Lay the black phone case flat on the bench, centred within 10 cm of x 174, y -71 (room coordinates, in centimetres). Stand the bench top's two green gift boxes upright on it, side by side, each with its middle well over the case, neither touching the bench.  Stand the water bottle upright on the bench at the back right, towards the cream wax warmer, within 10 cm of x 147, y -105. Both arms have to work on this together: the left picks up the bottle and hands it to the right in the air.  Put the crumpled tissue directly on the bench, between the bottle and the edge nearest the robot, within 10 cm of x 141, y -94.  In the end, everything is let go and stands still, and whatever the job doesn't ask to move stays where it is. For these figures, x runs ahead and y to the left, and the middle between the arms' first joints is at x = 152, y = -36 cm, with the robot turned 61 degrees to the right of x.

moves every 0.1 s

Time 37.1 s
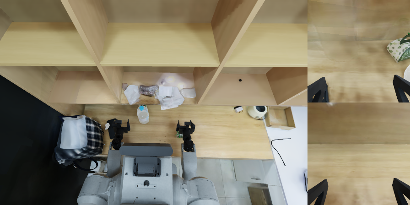C565 R554794348502537593600500497089e544783189 L432794350503537593600501496089e433783191

L504496499501502500500
L509495497502504499500
L520486494506509498500
L528477491509513497500
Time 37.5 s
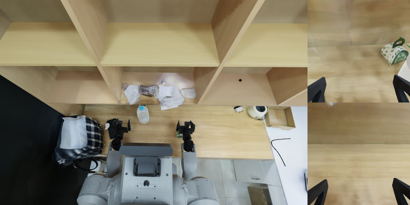C565 R554794348502537593600500497089e544783189 L434791350508533594600501491089e431783191

L538471487511518496500
L541467486512519496500
L539468487512519497500
L537470488511517497500
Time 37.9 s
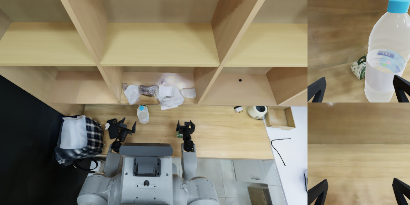C565 R554794348502537593600500497089e544783189 L452776345537514592593499463089e422780187

L528477491508514498500
L524481492507511498500
L515488495505507498500
L510492497503505498500
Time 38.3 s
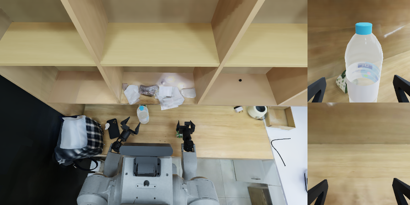C565 R554794348502537593600500497089e544783189 L459770342548505587587501451089e417780188

L505497499
L503499499
hold
hold
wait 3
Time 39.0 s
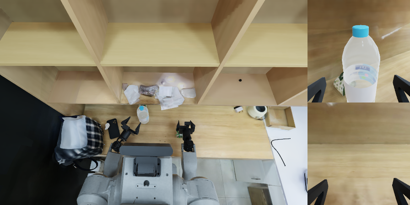C565 R554794348502537593600500497089e544783189 L460769342550504586586501450089e416780188

hold
hold
L504498506
L507496512
L515492527
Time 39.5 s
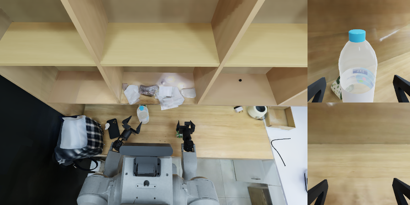C565 R554794348502537593600500497089e544783189 L463767344551503586586500449089e417782192

L519490539
L522494543
L520496542
L513510531
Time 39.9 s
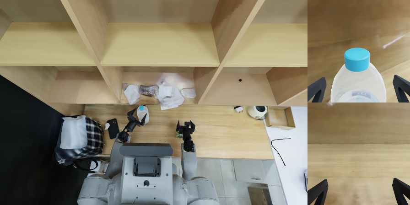C565 R554794348502537593600500497089e544783189 L472765358551502586586501449089e422788207

L508521520
L502530508
L500534503
L499533500
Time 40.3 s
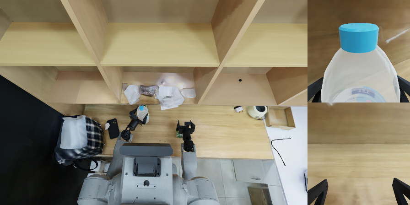C565 R554794348502537593600500497089e544783189 L473775362551502586586501449089e424789210

L500535499
L500528500
L500521500
L500510500
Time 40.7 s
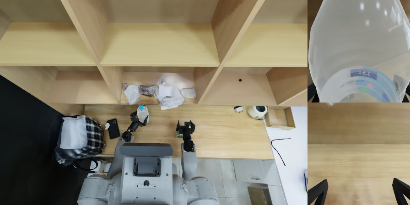C565 R554794348502537593600500497089e544783189 L473785362551503586586500449089e424789209

L499504500
hold
hold
hold
R499496502500496500500 L500501500499500501461
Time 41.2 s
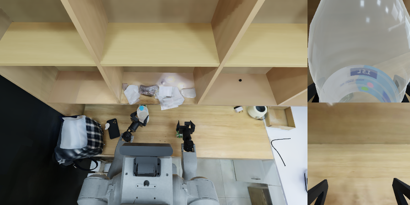C565 R553794348502537593600500498089e545783189 L473785362551503586586500449086e424789209

R497492505500492500500 L500501500499500500461
R497484510500484500500 L500500500500499500467
R499483510501487499500 L500500500500499500467
R500478513502485498500 L499500500500500500467
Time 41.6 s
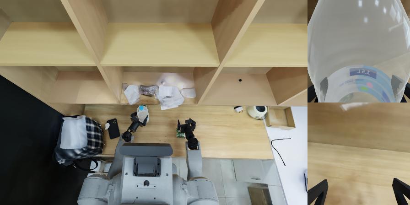C565 R552791350487537592599501514089e555784192 L473785362551503586586501449083e424789209

R498485508501489500500
R495482510501484500500 L500493500
R498486509501488499500 L500493500
R497481512501484499500 L500485500501501500490
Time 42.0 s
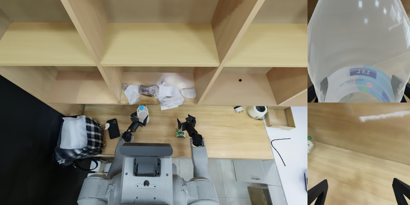C565 R549783353467535588594501535089e569784198 L473785362551505586586500449083e424789209

R501486510500489499500 L500487500
R498483511500484499500 L504472500502503499490
R499486509501488499500 L503476501502503499490
R498482512501483499500 L505463503503504499490
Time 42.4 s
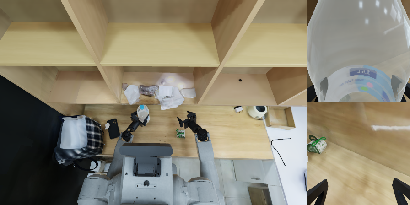C565 R547779356453536581586501550089e580782206 L474781361553506584585499447083e423789209

R500485510501488499500 L503473503503502500490
R499479514501483499500 L521476508503504499490
R496474516501477500500 L539482514503505499490
R496472518501475500500 L559487520502507499490
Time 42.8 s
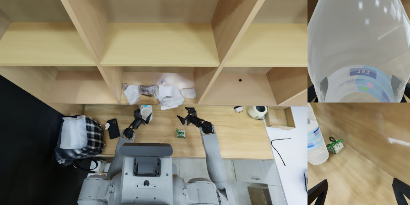C565 R544771359430535563568503573089e595778219 L484775364558506581581501442083e425790216

R503475518503484498500 L540486515503504498490
R501478515502485498500 L540490518503504498490
R498487508500488500500 L522492513502501499490
R497486510500486500500 L534495518502503499490
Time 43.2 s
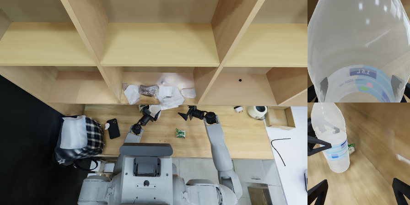C565 R543765363419534547551501586089e605773234 L499775369562505578578500438083e432792225

R501483511501488500500 L526491510502502498490
R500479513502486499500 L541490514503504498490
R500482511502488499500 L526489510503503499490
R499482512501487500500 L526489514503502499490
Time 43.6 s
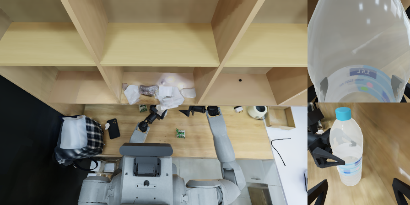C565 R542759366411534532534500594089e610768246 L512774372566503575575500434083e437793231

R501486509501491500500 L515491508
R500485511501489500500 L522493510502502499490e505500519
R500487508501491500500 L516491507e499500516
R500491508500493500500 L515491506502502499490
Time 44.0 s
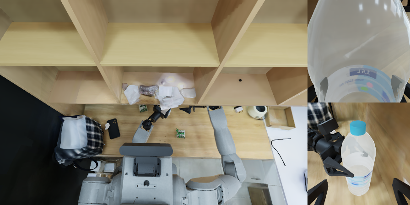C565 R541755369408534519520501598089e611765255 L520774374568503573573500432083e439793236

R500490507501495500500 L509491506
R501493503501496500500 L505494506
R501496503 L503493504
L501491502
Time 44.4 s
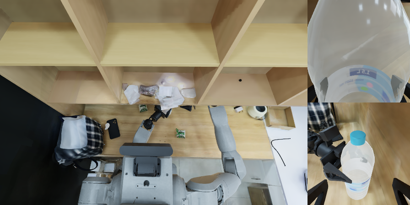C565 R541751371407533516517498599089e611763259 L521775375568503573573500432083e440793238

L500491502
L500491501
L500493501
L500495501
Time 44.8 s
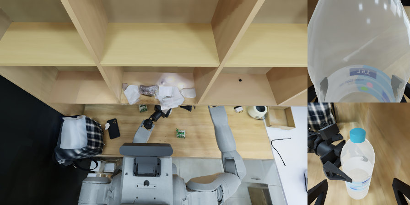C565 R541752371407533516517499599089e611763259 L521774375568502573573501432083e440793238

L500496501
L500497501
L500497501
L500497500
L500497500
L500497500
L500497500
L500497500
L500498500
hold
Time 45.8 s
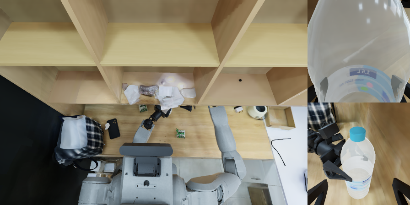C565 R542752370407533516516499599089e611764259 L521773375568502573573501432083e440793238

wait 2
R493502501
R485503501
R468505502
R454506504
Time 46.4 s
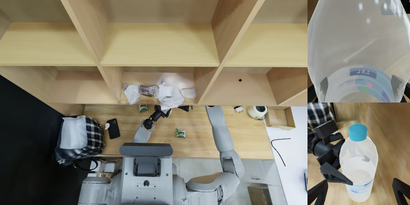C565 R535755371407534516517500599089e609765260 L521773375568502573573501432083e440793238

R453504503
R460502503
R472505504
R478506505
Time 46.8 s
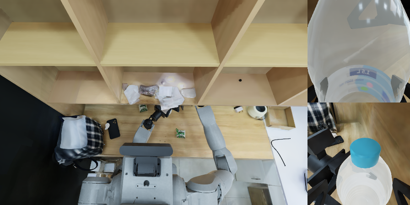C565 R521758372407534515516500599089e602769264 L521773375568502574574501432083e440793238

R483506503
R485506502
R491504501500500500461
R495501500499500500461
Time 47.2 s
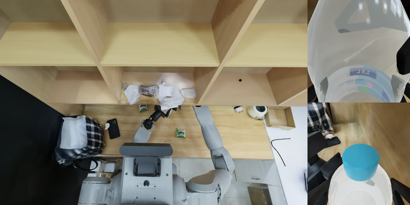C565 R517759374407533517518498598081e599771265 L521773375568502574574501432083e440793238

R496500497499499500470
R497501497499499500470
R497501497499499500470
R497501498
R497501498
R497501497
R497500497
R497501497
R497500497
R497501497
R497501498
R497501498
R497500497
R497500497
R497500497
R497501498
R497501497
R497501497
R497501498
R497500498
R497500498
R497501498
R497501498
R497500497
R497501497
R497501498
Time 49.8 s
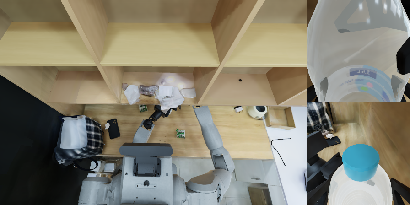C565 R517759374407534517518499598081e599771265 L521773375568502574574501432083e440793238

R498500498
R498500498
R498501498
R498500499
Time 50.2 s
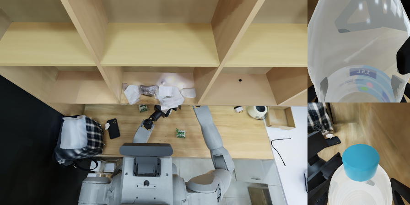C565 R517759374408534517518499598081e599771265 L521773376568502574574501432083e440793238

R498500499
R498500499
R498500498
R498500498
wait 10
L500499500500501500514
L500499500500501500507
L500499500500501500507
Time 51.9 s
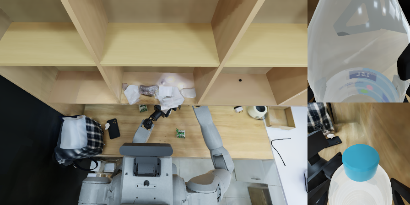C565 R516760373407534515516500599081e599771265 L521771376568500573573501432088e440793238

hold
R504497505 L495513496
R505496506 L491522490e485501489
R504496505 L478524475496496502500e478500469
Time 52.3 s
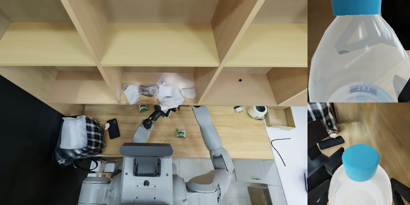C565 R515761372407534514515502599081e598771265 L519770374568497573573501432089e438792236

R503497504 L463527462494493503500
R509494504502503500490 L451528458493490504496
R509494504502503500490 L464527472493493503500
R513493503501504500490 L459525476493492504500
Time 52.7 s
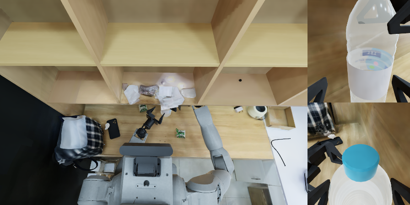C565 R517760372407533516517501598081e599771264 L504775362560502580580500440086e430791219

R509496502 L472515484495495503500
R527492505501507499490 L458519482495493503491
R543491507501512499490 L442528481493490503491
R563492511502517500490 L427534480492487504486
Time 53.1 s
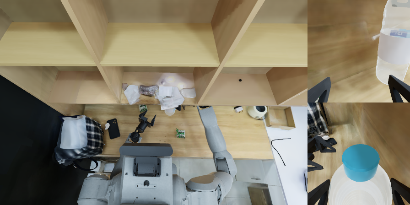C565 R529756374409532527528500596081e602771259 L485779358549507587587500451074e425789209

R571502511501518499490 L428536476491487505491
R571509509499518499490 L433533476492488504486
R570508510499518500490 L434531476492488503492
R566506511500517500490 L441530479490484504495
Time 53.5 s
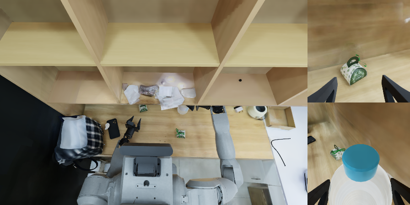C565 R556758378418532548551501586081e608769248 L457787352531515594595501468059e420784195

R561503511501516499490 L446528481488479505500
R547504508501513499490 L454525482488477505500
R537506506500511500490 L459522483488476504500
R523511504500506500490 L455523483488475504500
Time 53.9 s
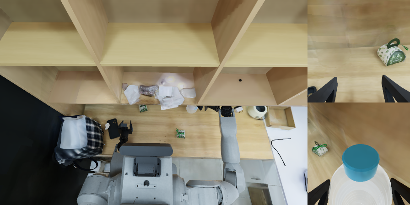C565 R574760380427533560564501577081e609769242 L438793347498528596600506500059e429781187

R516513503500504500490 L453522483488475504500
R510514503 L453522484488475505500
R507516502 L456522484488475505500
R505517502 L457522485488476504500e520504511
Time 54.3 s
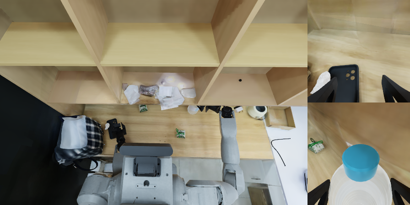C565 R577766380428533562566502575081e608770241 L418797342462538585593515535059e442781188

R503517502 L458520486489476503500e512507516
R502515502 L464518489490481504500
R503512502 L468515490492484504500
R503505502 L482514493494490501500e499504510
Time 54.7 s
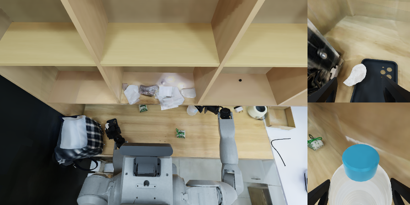C565 R576772380428532562565502576081e607771240 L403801339440542568579523557059e447784194

R503501502 L490513494494494500500e490503506
R504501502 L495510497495499501500
R504501502 L496507497497499502500
R503501502 L499507497
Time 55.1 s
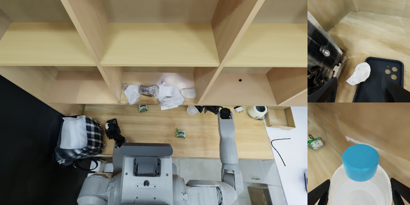C565 R576772380428532562565502576081e607771240 L402802339438544565578524558059e445785195

R503500502 L500508496497500500500
R503500503 L500508496497500500500
R503501502 L500508496
R503501502 L500508496
R503501502 L500508496497501500500
R503501502 L500508496497501500500
R503500502 L499508496497500500500
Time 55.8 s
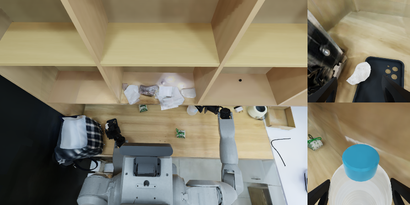C565 R576772381428532562566501575081e607771240 L402802339437544565577524559059e445785195

R502500501 L500508496497500500500
L500508496497500500500
L500508496497500500500
L500508496497501500500
L500507496497501500500
L499506497
L500505498
L500505497
L500506497
L499505497
L499505498
L500505498
L500505497
L500506497
L500506497
R500500500500499500514 L497510500
R500500500500500500510 L494515502497500501500
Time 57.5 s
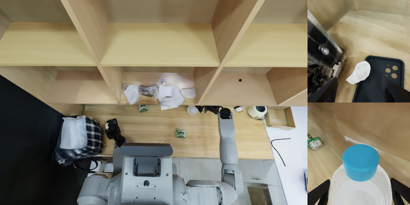C565 R577772381429532562566501575081e607771240 L402803338438544564577524558059e445785195

R499499500501500500509 L489524505497500501500
L486528509
R504496496 L485528509e482505511
R508492492 L487527508e482505510
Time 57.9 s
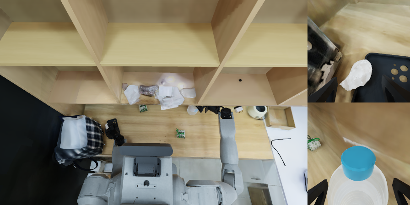C565 R578770381429531564567499575089e608771239 L397813342438545564577525558059e442786199

R523488479499502500500 L489519505
R534489467498503499500 L492515503
R542498458497503499500 L495509500498500500460
R542505455496503499500 L498506499498500500460
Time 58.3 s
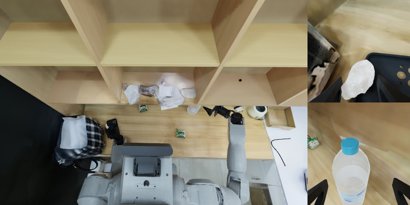C565 R594763370434531568571498570089e612768229 L395817344437545563577526558040e439787201

R535508461496502499500 L499504499498500500464
R527508466497501499500 L499504498498500500475
R518505478 L499504498498500500475
R508503485 L499504498498500500475e493500498
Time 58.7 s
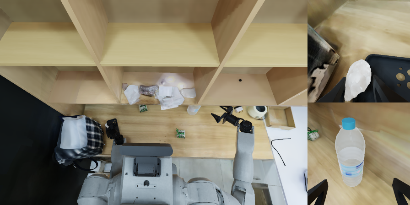C565 R605764359436534569573499568089e614765218 L395816344437545563577526558035e439787202

R502502493 L499504497e493500498
R499502496 L498504497
R498502498 L498504497
R498502498 L498505497
R498502498 L499505497
R498502498 L499505497
R498502498 L499504497
